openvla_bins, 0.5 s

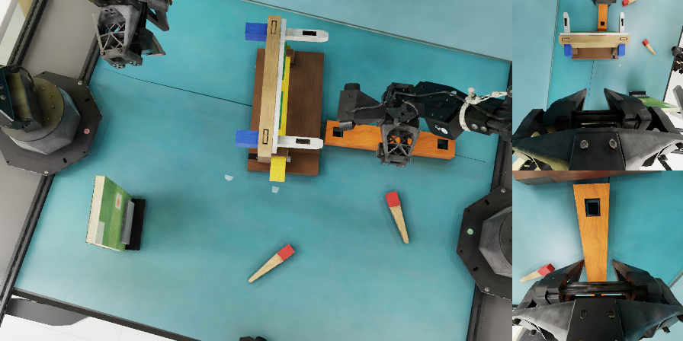R 262 -68 1003, 0 22 97, 13 -97 22, 62. L -142 -202 765, 45 25 86, -9 97 -23, 38. Camera 979, 0 -23 -97

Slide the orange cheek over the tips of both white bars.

127 128 128 128 128 128 251 128 128 128 128 128 128 150
